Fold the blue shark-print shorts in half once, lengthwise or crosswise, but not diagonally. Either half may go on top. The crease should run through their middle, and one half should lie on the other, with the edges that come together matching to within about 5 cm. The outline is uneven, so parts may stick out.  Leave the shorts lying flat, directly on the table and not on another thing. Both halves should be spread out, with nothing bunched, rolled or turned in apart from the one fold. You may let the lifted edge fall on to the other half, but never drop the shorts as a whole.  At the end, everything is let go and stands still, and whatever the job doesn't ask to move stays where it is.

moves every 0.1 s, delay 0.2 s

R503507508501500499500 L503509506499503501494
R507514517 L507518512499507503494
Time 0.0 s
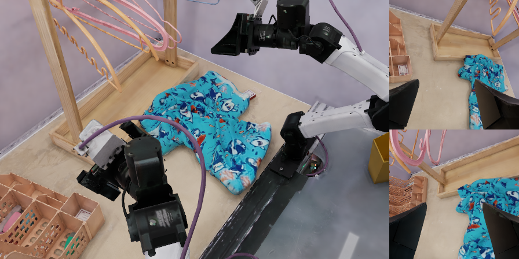C547 R516645460410518540544548576087 L458649373439523576563455564088

R511523526502500497495 L511527520499511504484
R511525526504496497495 L515526525500514506487
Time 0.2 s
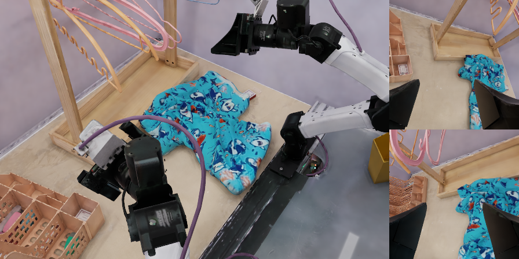C547 R516647462411519541545549575087 L458651373439524576562456564085

R508521522506492498500 L517520529502516508491
R502510511507489500500 L514507524505513507500
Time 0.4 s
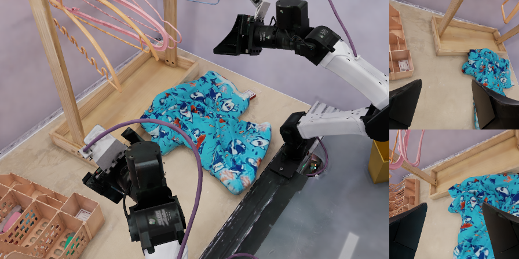C547 R519652468415524546552549570085 L459659375442528576565459564076

R500510511509488500500 L514506525505514508488
R501513514509488500500 L514507528505515508488
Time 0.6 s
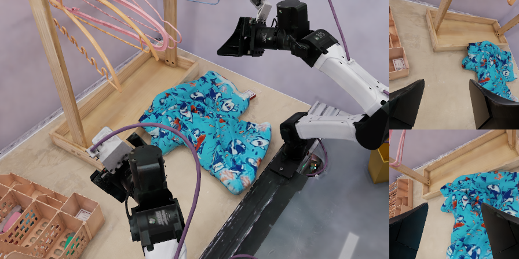C547 R522657473416526548554548569083 L461665379447529580570461560071

R505519523510491499500 L516515533504517508491
R503514518509492499500 L514511527503514507500
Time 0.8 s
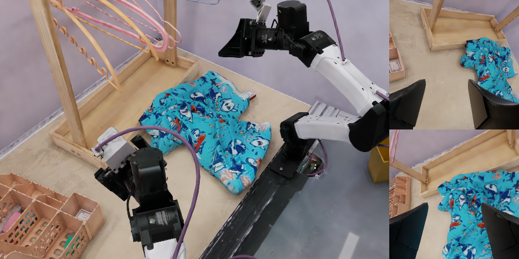C547 R523660475415526545552548571083 L462667381450527582573462557064

R501513517510491499492 L515509528504514507487
R502513518511491499492 L516505530505515508488
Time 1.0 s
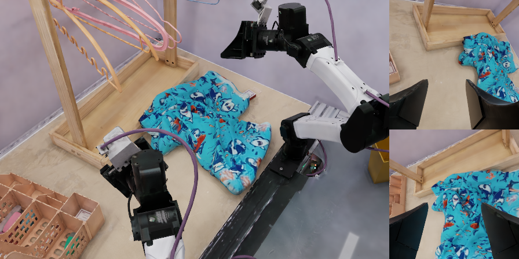C547 R525665480415528546553547570083 L464673385455528585577465553059

R506520525511493498494 L518511534505517508492
R504514520510494498500 L514505527505514507500
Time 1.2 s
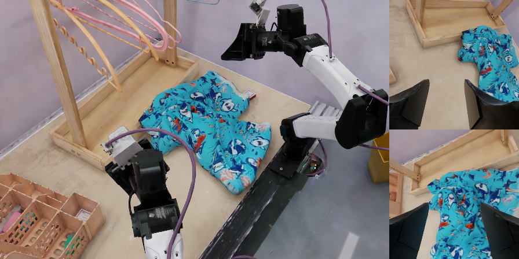C547 R525667482415529544552546572081 L465676388458529586580466550055

R503515519510493498495 L515506529505515507487
R503516521511493498500 L516505531506516508487
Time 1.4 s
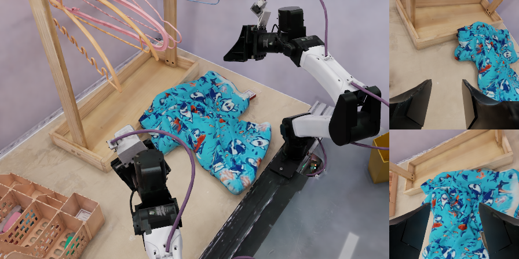C547 R527671486415529544553544572075 L466679392463528589584468545048

R506521526511494497500 L518506536507518509491
R504516521510494498500 L516503529506515507500
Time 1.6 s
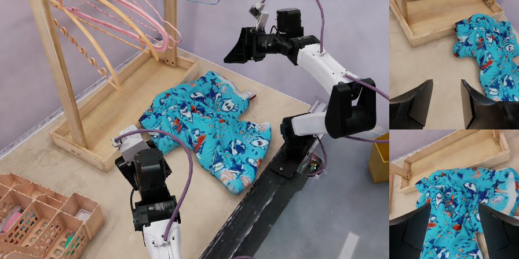C547 R528676490415531543553543573072 L468685396469530590587471540040

R503517520511494497495 L516502530506515507488
R504517522512494497495 L517498532508516508488
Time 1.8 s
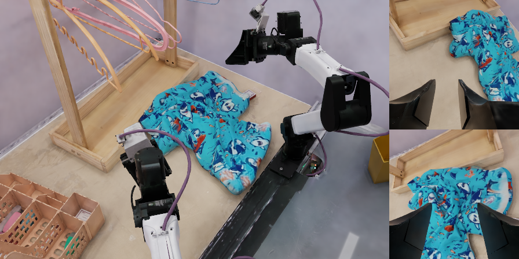C547 R529681495416533543554542573071 L470689401475531592590473534035

R505524527512494496500 L519505538507518508491
R504519521510495497500 L516502530506515507500
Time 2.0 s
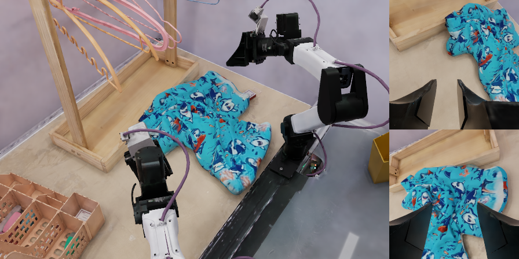C547 R530684498416533543554540575068 L471692404479531593592475529028

R503520520511495497494 L516499531507515507487
R502519520512494497494 L517493535508516508487
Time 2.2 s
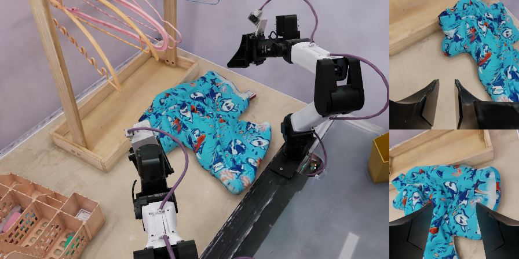C547 R532690502417535543554538575066 L473697409485533593594477524024

R503525526512495496500 L518497542508518508491
R502520520510495497500 L516491536508515507500
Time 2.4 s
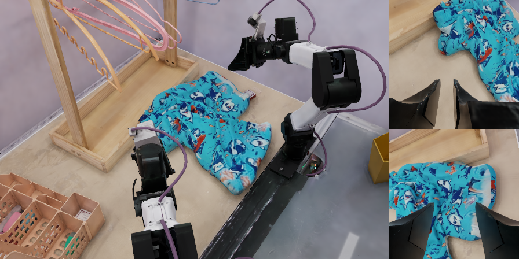C547 R532694505417536543555535576063 L474701412489534594596478519016

R501521519511495496500 L515484539510515508489
R501520520513495495500 L516481543511516508489
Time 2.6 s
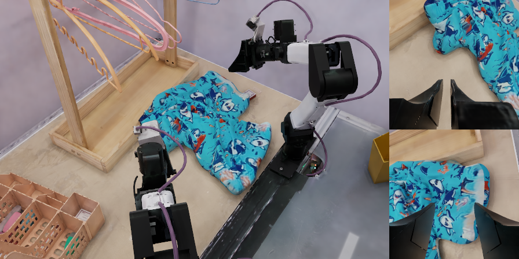C547 R533697507418537543555533577061 L475705415494536593597480514012

R501528524513496494500 L517487550510518508495
R501524518510497495500 L515488539509515507500
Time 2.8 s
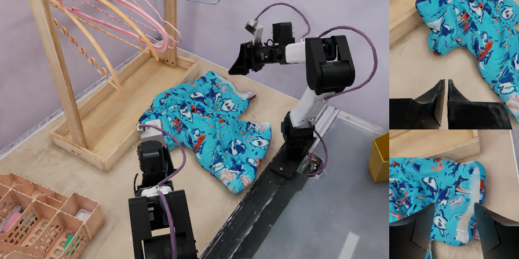C547 R533703511418539542555531578061 L477708419500537593598482508003

R500525518511498495500 L515490538508515507500
R499525520513498494500 L516488540508516507500
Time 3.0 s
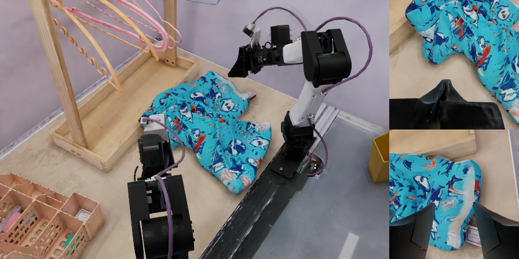C547 R533709513418540541554528579061 L478710426505536593599484501000

R497533523513498492500 L517490550508518508500
R498526518511498493500 L516490539508515506500
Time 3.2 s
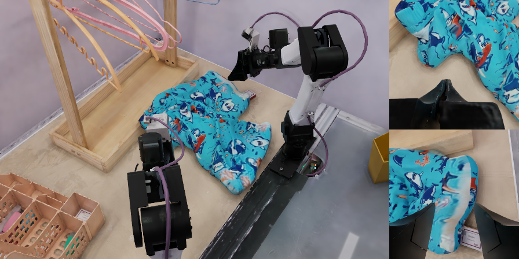C547 R534713515419541542554526580061 L480713429509537592599485496000

R497511512510498495500 L517493537506516506500
R498495509511498498500 L518494539506517506500
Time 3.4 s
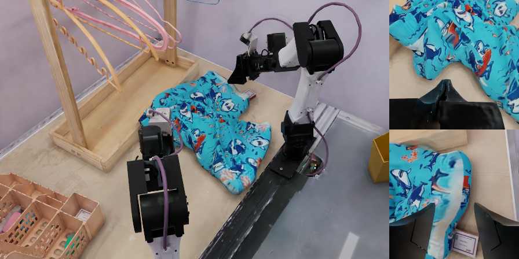C547 R534718517420542543555523580061 L480714434513537592599487491000

R498491507510498499500 L518494546506518507500
R498493504508498499500 L516496535504515506500
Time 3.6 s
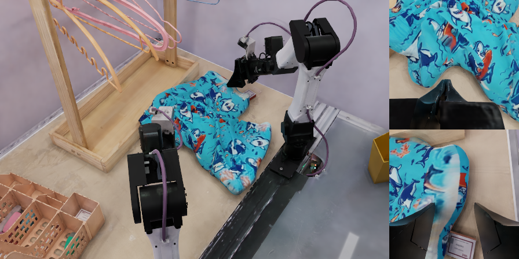C547 R534722519421544543555520581061 L482716440519537591598489484000

R498495502506498499500 L516498526503514505500
R498496501505498499500 L515496523502512504500
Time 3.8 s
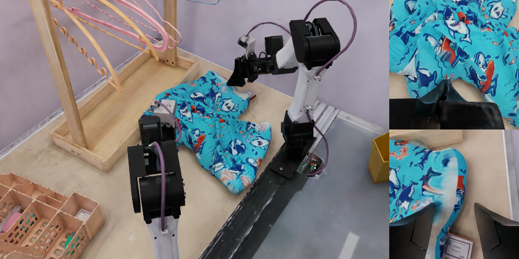C547 R534722520421543544555518581061 L483717447523536590597492478000

R499496501503499500500 L514494525503512504500
R500496501 L514494523503511504500
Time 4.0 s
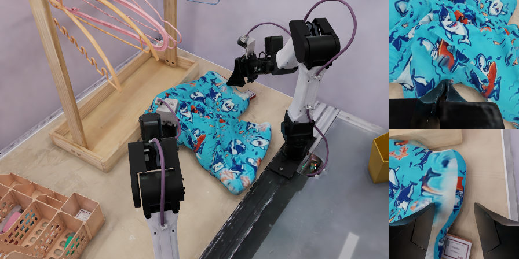C547 R533722520421543544555516582061 L484719449527537589596493474000

R500497500 L514494518503510503500
R500497500 L513493516503509503500
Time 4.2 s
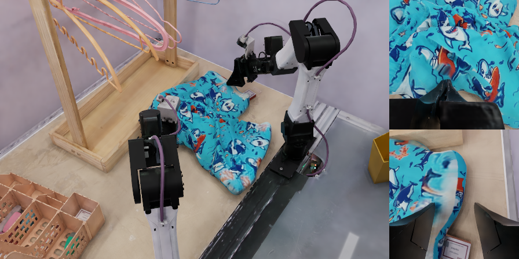C547 R533721520421542545554514583061 L484720453530538588595495470000

R500498500 L513492515503508502500
L512491515503508502500
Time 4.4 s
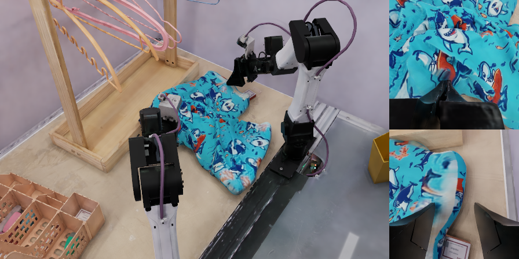C547 R533721520421542545554514583061 L485721455532538587594496468000

L512491515503508502500
L512492514503508502500
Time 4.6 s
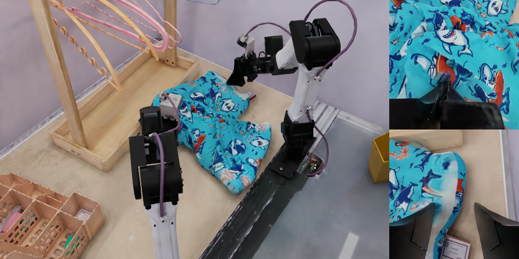C547 R533721520421542545554513583061 L485721456533539586594496466000

L511491511503507502500
L511490508503506501500
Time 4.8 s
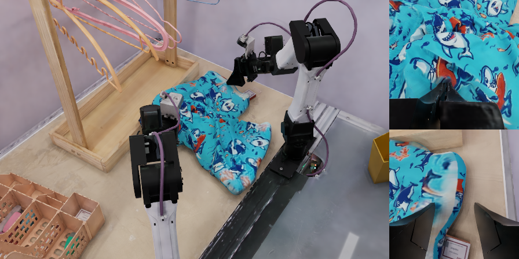C547 R533721520421542545554513583061 L486722458534539585593496464000

L510489507503505501500
L510487508504505501500
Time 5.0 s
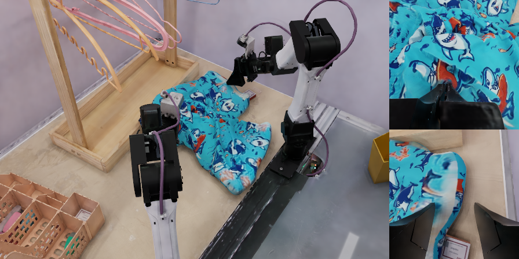C547 R533721520421542545554513583061 L486722458535540585593497463000

L510487508504504501500
L509487508504504501500
